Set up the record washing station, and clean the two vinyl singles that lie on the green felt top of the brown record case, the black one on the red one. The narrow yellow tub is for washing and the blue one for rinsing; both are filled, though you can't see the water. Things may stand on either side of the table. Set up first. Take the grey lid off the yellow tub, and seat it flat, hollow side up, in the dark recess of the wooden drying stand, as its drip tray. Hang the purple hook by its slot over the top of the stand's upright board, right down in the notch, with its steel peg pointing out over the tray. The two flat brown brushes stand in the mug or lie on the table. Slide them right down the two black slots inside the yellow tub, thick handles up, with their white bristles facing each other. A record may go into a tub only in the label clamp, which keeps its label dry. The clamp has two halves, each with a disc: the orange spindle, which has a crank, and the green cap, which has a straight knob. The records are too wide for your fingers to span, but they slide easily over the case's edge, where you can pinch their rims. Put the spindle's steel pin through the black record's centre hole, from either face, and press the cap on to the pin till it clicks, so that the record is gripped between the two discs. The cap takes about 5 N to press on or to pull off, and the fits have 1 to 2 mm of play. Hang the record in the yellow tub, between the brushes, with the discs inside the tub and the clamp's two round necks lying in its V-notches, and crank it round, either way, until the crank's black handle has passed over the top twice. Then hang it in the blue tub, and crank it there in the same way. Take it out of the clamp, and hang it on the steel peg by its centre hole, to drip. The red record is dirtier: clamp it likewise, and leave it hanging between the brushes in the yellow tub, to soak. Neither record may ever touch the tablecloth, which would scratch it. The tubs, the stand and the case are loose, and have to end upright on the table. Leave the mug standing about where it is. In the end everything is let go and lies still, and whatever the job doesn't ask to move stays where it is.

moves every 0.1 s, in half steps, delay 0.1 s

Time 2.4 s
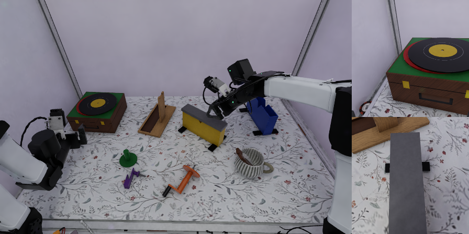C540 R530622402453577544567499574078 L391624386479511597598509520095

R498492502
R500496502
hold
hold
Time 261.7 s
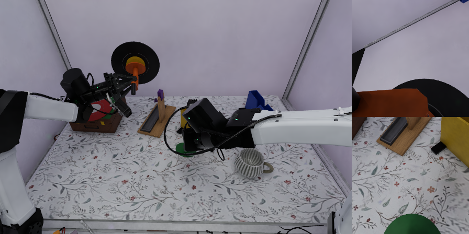C540 R503618362463570561592521532020 L460585402592486537494588547020

R551406494479486522490
R547398495479486524490
R543388495481486526490 L505500494500502500490
R543382495483486526490 L509500489502504500490
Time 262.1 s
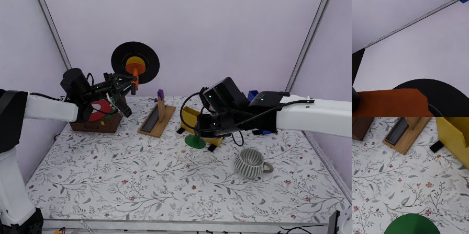C540 R511608363455572553589532532020 L460585402592486537494588547020

R545386491483486526490 L514500483502506500490
R548388489483486526490 L521500474502510500490
R548390487483486526490 L526500469504512502490
R548392485483484526490 L528500463504514502490
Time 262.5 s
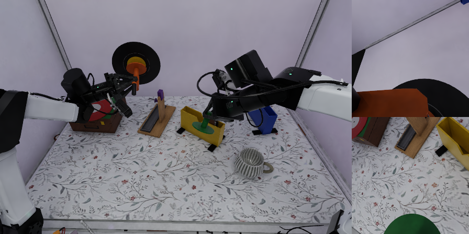C540 R517594365446571546584544531020 L461585402592486536495588547020

R546390485483484526490 L529500457506514501490
R548390483483484526490 L530500453506516501490
R542398481485484524490 L530498453508516501490
R540404480485484524490 L534492446510518501490
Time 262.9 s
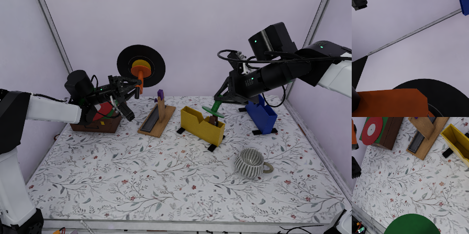C540 R525579367437567540578555530020 L465586398594487530497588547020

R538414482483484522490 L539490438512520499490
R528438485484486518490 L532490445510518499490
R526442487484486516490 L537488438512520499490
R524448483484486516490 L540484434514522500490
